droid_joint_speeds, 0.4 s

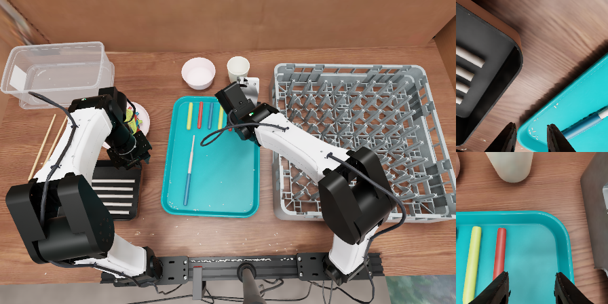R joints 35 116 85 -30 26 34, 449 -25 112, 64 -8 -77, -10 -99 2, 30. L joints 8 104 76 -72 3 -25, 288 281 101, -15 -9 -98, 55 -83 -1, 23. Camera 70 35 793, 33 0 -94, -2 -100 -1

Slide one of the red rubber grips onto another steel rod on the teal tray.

[0.04, 0.21, 0.11, 0.08, 0.03, 0.05, 0.67, 0.49, 0.02, 0.04, 0.00, 0.02, -0.18, 0.75]
